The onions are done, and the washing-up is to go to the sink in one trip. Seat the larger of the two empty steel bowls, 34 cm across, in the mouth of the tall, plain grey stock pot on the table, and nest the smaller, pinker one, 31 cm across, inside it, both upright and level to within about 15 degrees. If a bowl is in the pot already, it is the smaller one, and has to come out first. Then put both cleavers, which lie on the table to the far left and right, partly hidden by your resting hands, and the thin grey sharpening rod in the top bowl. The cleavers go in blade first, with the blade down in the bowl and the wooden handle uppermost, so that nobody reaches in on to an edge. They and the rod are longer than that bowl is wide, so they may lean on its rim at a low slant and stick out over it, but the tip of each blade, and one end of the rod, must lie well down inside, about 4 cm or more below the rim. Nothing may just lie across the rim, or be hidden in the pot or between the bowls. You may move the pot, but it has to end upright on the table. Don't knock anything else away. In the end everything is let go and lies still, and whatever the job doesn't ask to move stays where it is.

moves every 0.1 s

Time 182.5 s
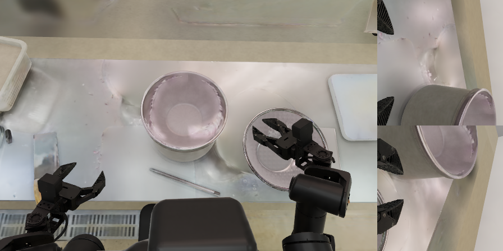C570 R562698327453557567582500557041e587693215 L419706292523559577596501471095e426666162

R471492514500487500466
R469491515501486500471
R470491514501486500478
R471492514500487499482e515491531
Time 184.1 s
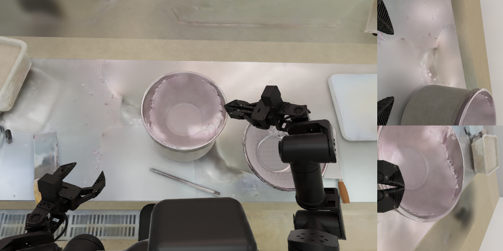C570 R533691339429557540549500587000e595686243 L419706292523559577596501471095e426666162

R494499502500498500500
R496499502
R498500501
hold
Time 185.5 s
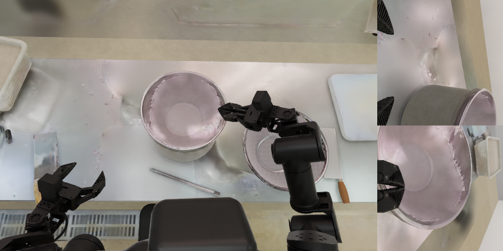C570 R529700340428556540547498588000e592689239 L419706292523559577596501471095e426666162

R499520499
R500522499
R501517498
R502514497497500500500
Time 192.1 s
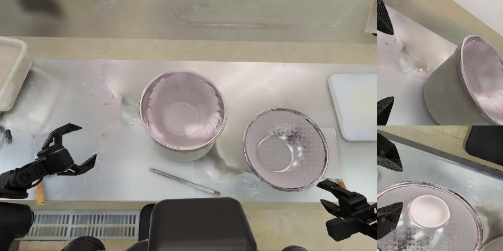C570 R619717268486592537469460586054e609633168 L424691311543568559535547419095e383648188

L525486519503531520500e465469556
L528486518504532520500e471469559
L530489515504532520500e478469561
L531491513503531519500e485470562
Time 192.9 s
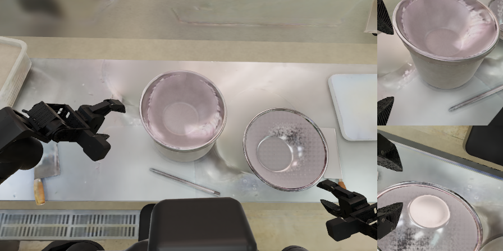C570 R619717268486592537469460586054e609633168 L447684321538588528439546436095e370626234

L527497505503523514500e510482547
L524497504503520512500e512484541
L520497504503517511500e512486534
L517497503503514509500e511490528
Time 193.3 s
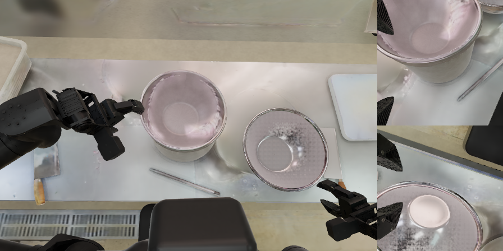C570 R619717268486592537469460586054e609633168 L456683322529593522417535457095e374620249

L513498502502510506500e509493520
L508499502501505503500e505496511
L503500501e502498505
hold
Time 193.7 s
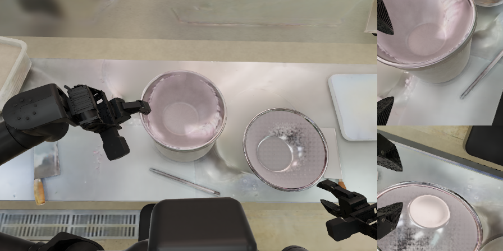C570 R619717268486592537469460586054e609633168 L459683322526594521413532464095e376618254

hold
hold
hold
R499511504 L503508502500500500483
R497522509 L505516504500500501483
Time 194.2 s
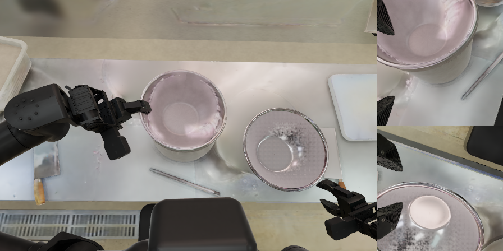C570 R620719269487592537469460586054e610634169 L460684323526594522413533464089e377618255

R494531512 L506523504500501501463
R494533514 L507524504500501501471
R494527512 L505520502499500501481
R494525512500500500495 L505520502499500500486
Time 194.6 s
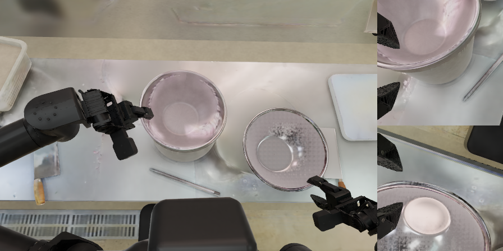C570 R618731273487592537469460587053e614638174 L462692325525594522412532465056e379619259

R495527513500500500495 L505523504500499500491
R494528512500500501489 L505524503499499500488
R494526512500500501492 L506523502499500500491
R496515507500500500460 L503514502499500500460
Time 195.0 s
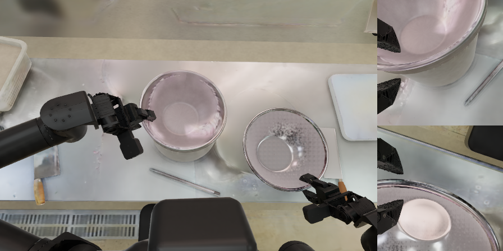C570 R617741277487592537470460587045e617642178 L464699327525594523412532464045e380621261

R497504504500499500460 L501506499499500500460
R499499502500500500464 L500500500500500500465
R499499501500500500483 L500500500500500500483
L500500499
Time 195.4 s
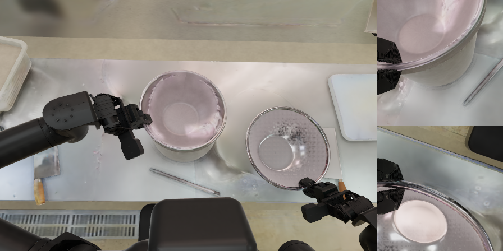C570 R616742278487592537469461587003e617643179 L464701327525594522412532465005e381621262

hold
R499488501
R499477501
R503461501 L500488500
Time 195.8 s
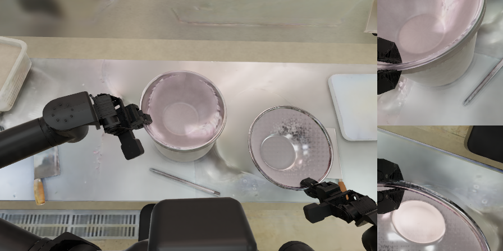C570 R616736277487592536469462587003e616641178 L464700326525594522412531464004e380621262

R507453500 L500476500499500499497
R511447499502499500498 L501457503499500495497
R512446498 L502444506499500492497
R510445498501495499498 L497439506499498491497
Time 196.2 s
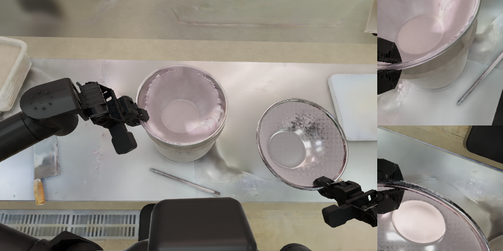C570 R619716276485592536467461586003e615635174 L464686325531594517414535462004e379618258

R507445499501492499498 L492440504499496491497
R504444501501489499498 L477448498500491495497
R504444503501487499498 L465454494502487498497
R503466503501492499498 L477472496503492499497
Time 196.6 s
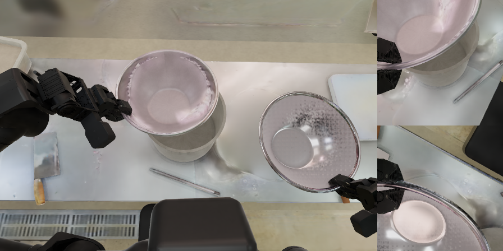C570 R620696275480592534454461580003e617629176 L454668323533593519422538451004e375617249

R503488504 L496486500503498498497
L504496500
R500498501 L503496501
R500498501 L502496501
R500498502 L502496501
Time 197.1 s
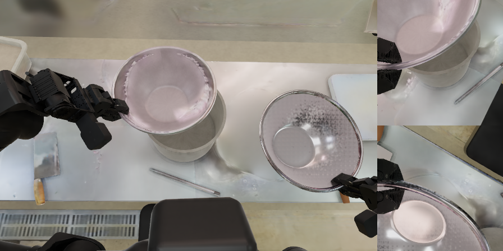C570 R620695275480592533453461579003e618628176 L453667323533592521422539451004e374618247

R500498502 L502497501
R499499501 L501498500
R499499501
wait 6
L491499503500499500497e499501497
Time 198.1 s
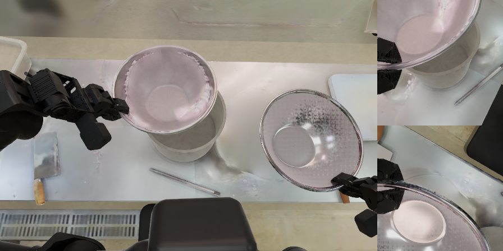C570 R620695276480592534453461579003e618628176 L453666323534592521422540451004e373618245

L467496507501493500497e494507483
L434494511502485500497e489515465
L405494508503479501497e488522450
L390497497502476501497e491526442
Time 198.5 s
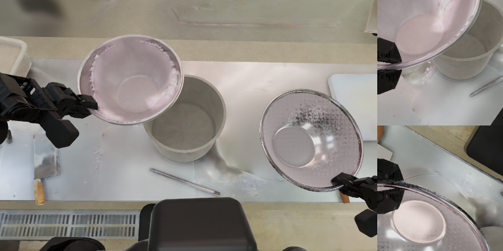C570 R620695276480592534453461579003e618628176 L431664325529591529431541441004e370623234

L386504483500475500497e496527440
L396508473500477500497e502525444
L417509469499481500497e505520454
L450507476499488500497e504512472
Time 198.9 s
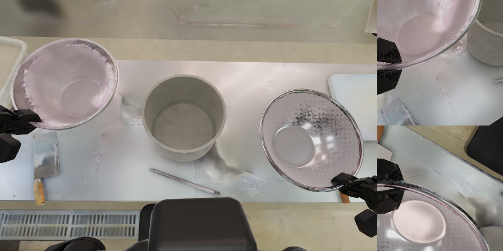C570 R620695276480592534453461579003e618628176 L390666315518591536452540422004e371633212

L480504490499495500497e502505489
L496501498
hold
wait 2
R498490501
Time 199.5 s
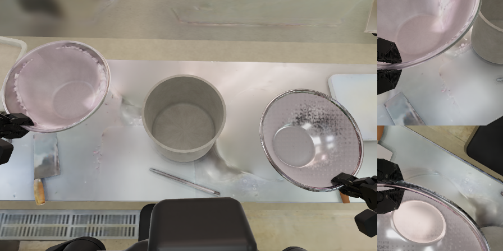C570 R620694276480592534454461579003e618627177 L385667312516592537456540420004e371634209

R496479502500499500498
R484472508500494499498
R472470513500490499498
R462468517501488499498
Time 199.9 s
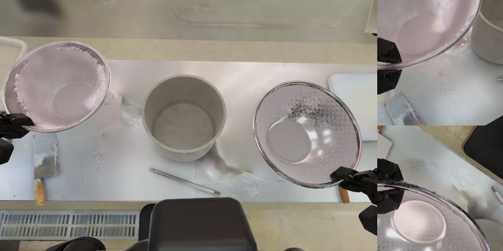C570 R612682280477592533447460575003e620624180 L385667312516592536456540420004e371634210

R463467518500488498498
R464467518500488498498
R462466519501487498498
R462467518501487498498
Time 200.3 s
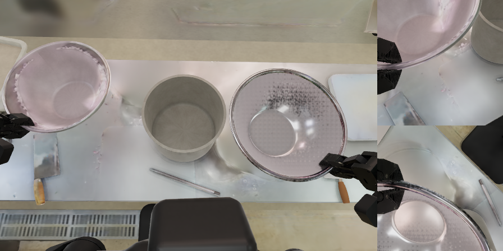C570 R598670286474592530436461566003e625622187 L385667312516592536456540420004e371634210

R463466518500488498498
R478480512500493498498
R493494505501497499498
R503502500
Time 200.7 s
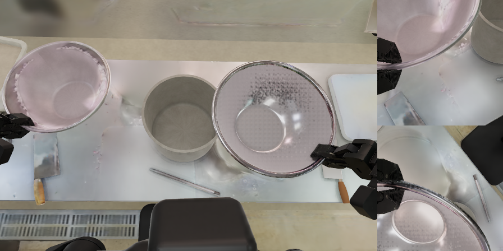C570 R588662290472592527429461558003e629620196 L385667312516592536456540420004e371634210

R503501500
R504501500
R504501500
R503501500
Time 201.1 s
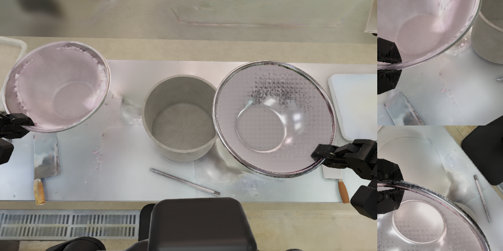C570 R589662290472592527429461559003e629620196 L385667312516592536456540420004e371634210

hold
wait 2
R496501504e502500505
R485504513499498502498e506502517
R468509525499496504498e511504534
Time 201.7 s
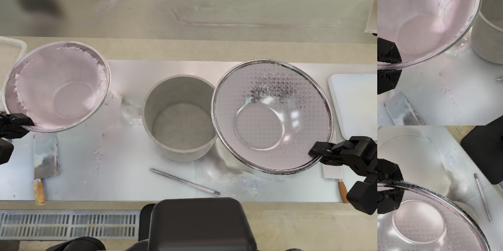C570 R587663292472592527429461559003e629621198 L385667312516592536456540420004e371634210

R451513534499494505498e513504550
R439515537499493504498e511503562
R429516536499492502498e507500572
R424518533499491500498e501495577
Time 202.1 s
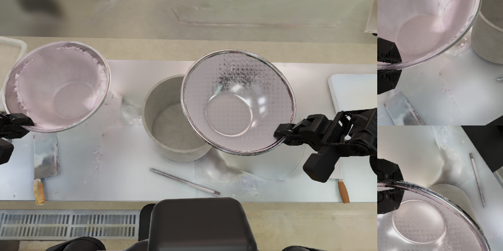C570 R566669306465591523429458557003e633622220 L385667312516592536456540420004e371634210

R424518528500491498498e493490578
R428519521501491497498e486488573
R437518515503492495498e481486564
R448515510503493495498e479485554
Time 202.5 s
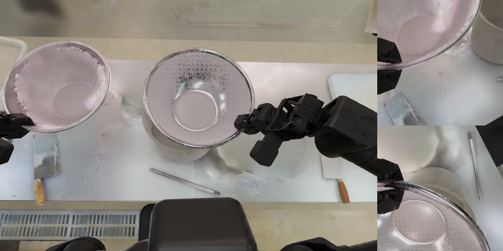C570 R537677316467592521422461549003e628617249 L385667312516592536456540420004e371634210

R462512506503494495498e481487540
R477507504503496496498e487491525
R489502502502498498498e494496511
R496499501
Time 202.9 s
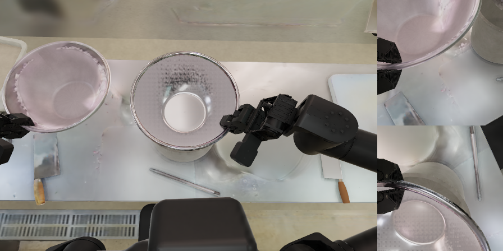C570 R529680317470593522419463545003e623614259 L385667312516592536456540420004e371634210

R498498501
R499498501
R499498501
R499498501
R499499501
hold
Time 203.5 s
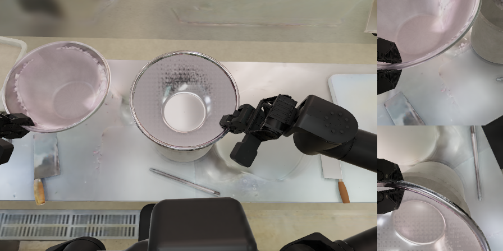C570 R529680317470593522419463544003e623614259 L385667312516592536456540420004e371634210

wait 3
R500510500
R500520500
R501531497499501499498
R500535495499501499498
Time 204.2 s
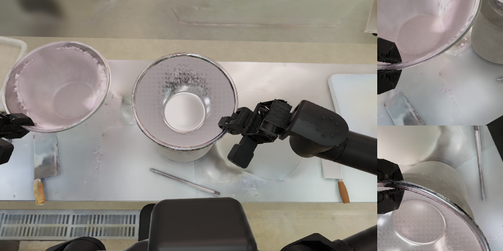C570 R529687319470592524419462544003e623616260 L385667312516592536456540420004e371634210

R500530495
R500523495
R501518497
R501517498500501499498
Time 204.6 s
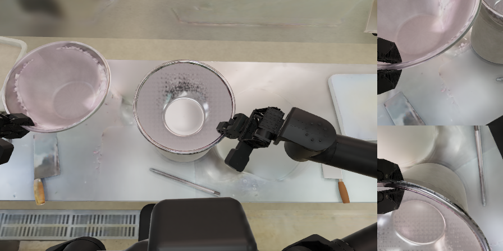C570 R529695318470592524419462545003e623619261 L385667312516592536456540420004e371634210

R501511498500501499531
R500505497499500500531
R500503496498499500525
R502504496498500499510
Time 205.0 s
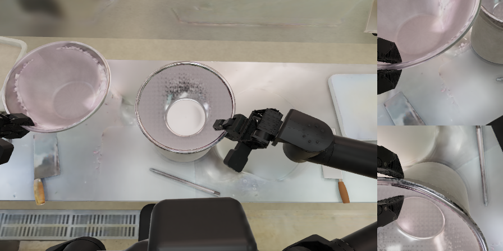C570 R529696318470592525419461544030e623619261 L385667312516592536456540420004e371634210

R505495494
R508486491
R511477493499501500507
R514475494500502501507
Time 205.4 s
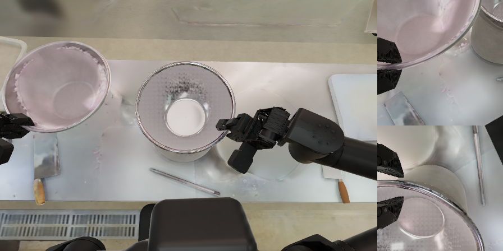C570 R531690316470592524419462545035e625618256 L385667312516592536456540420004e371634210

R525473496500506503526
R534472497499509505523
R525483500499507504517
R511495501500503501507
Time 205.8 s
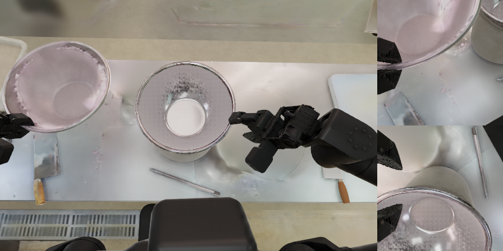C570 R540681316468591527425458551059e630618246 L385667312516592536456540420004e371634210

R503502498
R502502497
R502503497
R502503498
R501502498
R501502499
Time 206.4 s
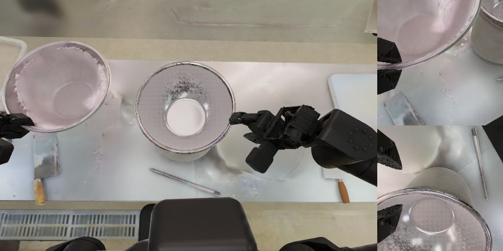C570 R540681315468591527425458551060e630618245 L385667312516592536456540420004e371634210

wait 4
R502502500498501501500e501501498
R509507501495505504500e502503494
R519513502491510507500e504505487
R530520503487515511500e505508480
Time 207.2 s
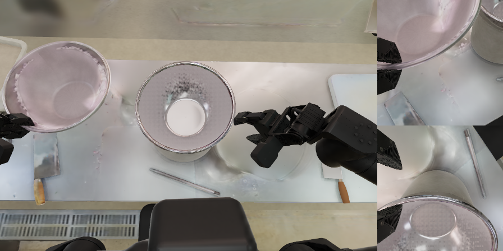C570 R545685315464591521433459562060e631620241 L385667312516592536456540420004e371634210

R539525505485520515500e506510475
R547529505483525518500e506512470
R555532503482530521500e505514466
R564534502483534524500e503516461
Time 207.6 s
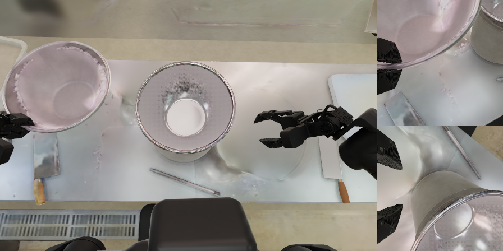C570 R563696317445582516472464589060e633625230 L385667312516592536456540420004e371634210

R575537500485539526500e501519457
R584535499488543527500e498521455
R594537494491545525500e495521455
R605543483493547522500e491522455
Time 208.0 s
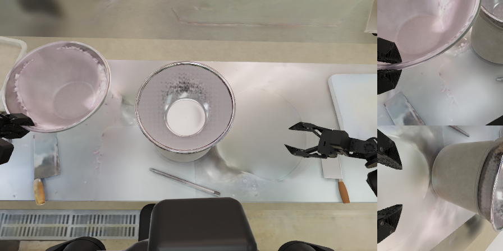C570 R591708317434565536530479593060e633632215 L385667312516592536456540420004e371634210

R611547469495549519500e488521456
R613550453497549515500e486520457
R610551437497546511500e484519461
R602551424496543508500e482518465
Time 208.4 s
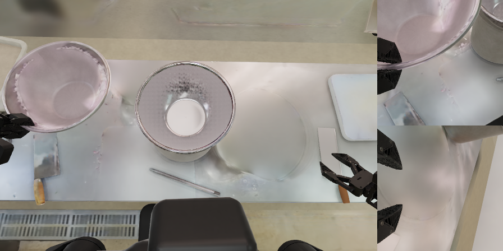C570 R636726302457554572585496553060e628640198 L385667312516592536456540420004e371634210

R588544420497538504500e482516469
R572537420497532501500e483514474
R555530427497526500500e485511479
R538521444498520500500e489508485
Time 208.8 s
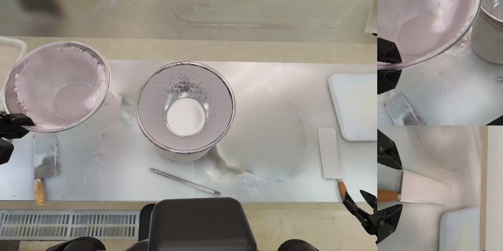C570 R669742269495557582600501506060e621645187 L385667312516592536456540420004e371634210

R522512466499512500500e493505492
R508504487499504499500e497502497
R502500499
R501498502
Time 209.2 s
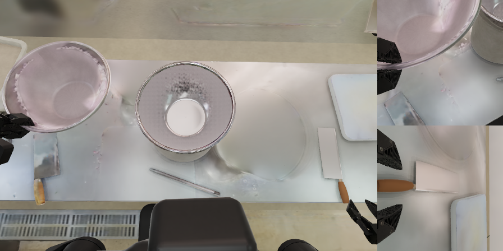C570 R673744263501558582600500499060e620646185 L385667312516592536456540420004e371634210

hold
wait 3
L509498505501502500497e499498504
L533491518502507500497e497491518
L568485531502513500497e495482537
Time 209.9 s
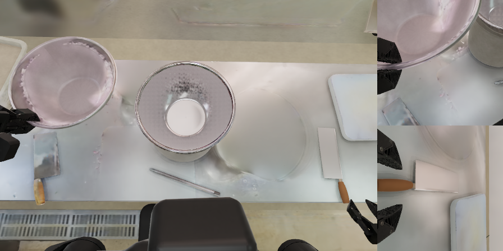C570 R673744263501558582600500499060e620646185 L389666315518591537454541421004e371633212

L600483534502519500497e497474554
L621487526501522501497e502471564
L628494511500524501497e509471568
L625501494499523501497e516473566
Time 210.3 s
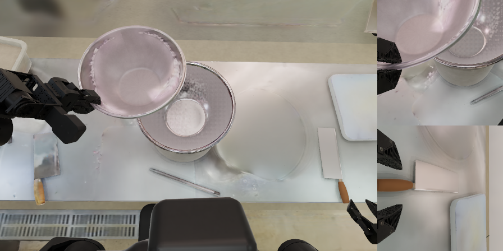C570 R673744263501558582600500499060e620646185 L440660327529591531432542440004e372621239

L607508482498520501497e520477557
L581510477499516501497e519482544
L548508483499510501497e513490526
L518503493500504501497e506496511
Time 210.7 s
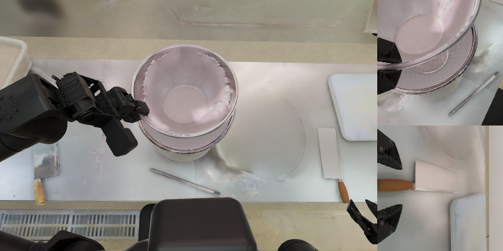C570 R673744263501558582600500499060e620646185 L469663320534591523421540454004e377614255

L503500500
hold
hold
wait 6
L501512501
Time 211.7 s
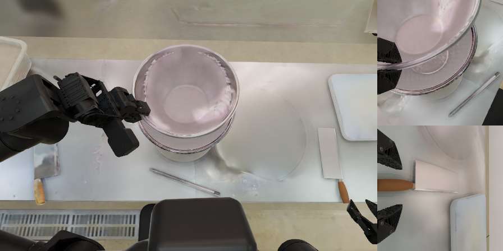C570 R673744263501558582600500499060e620646185 L469663321534591524421541454004e378614256

L503525503
L504536501
L504539500
L503529498
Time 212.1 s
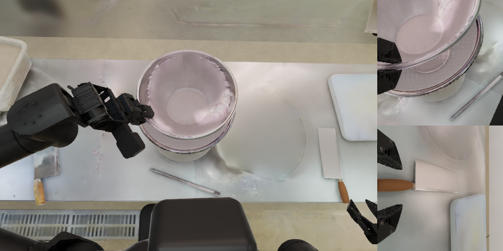C570 R673744263501558582600500499060e620646185 L471675322534591524421541454004e378617257

L503530499
L505534501
L503527498
L502520498
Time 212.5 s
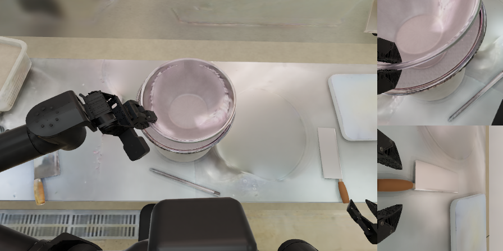C570 R673744263501558582600500499060e620646185 L472685323534591524421541454004e379620259

L503517501
L503521500
L502521499
L503513500499500500514
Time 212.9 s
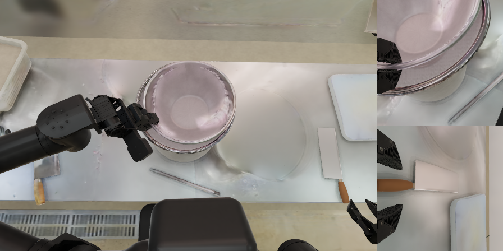C570 R673744263501558582600500499060e620646185 L473691323534591524421541454004e379621260

L504504501499500500509
L505500502499501500518
L505499502499501500512
L500490499500500500509
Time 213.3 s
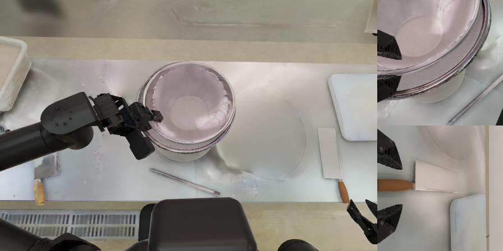C570 R673744263501558582600500499060e620646185 L474691324534591523421541454022e380621261

L495482495
L490475495500499500509
L487472495500499500508
L477470498500495498539
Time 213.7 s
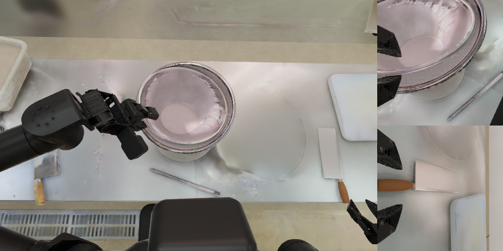C570 R673744263501558582600500499060e620646185 L471683322534591523422541453030e378619258

L469470500500491496535
L478483500500493498526
L492496499500498500510
L500503496
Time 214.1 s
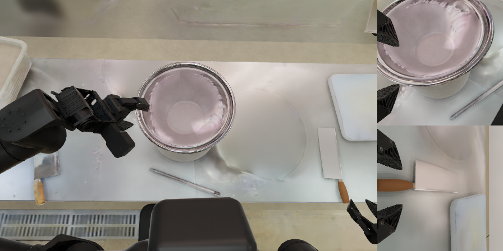C570 R673744263501558582600500499060e620646185 L463675323535589527428545447064e374620249

L499503497
L499503497
L499503497
L500502498
L500502498
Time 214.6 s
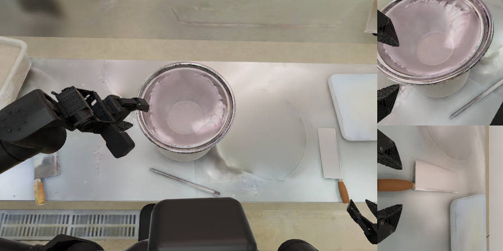C570 R673744263501558582600500499060e620646185 L463675323535590527428544447064e374620249

hold
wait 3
L500501500499499498500e499501499
L498504500496496494500e497503494
L495508501493490489500e495507487
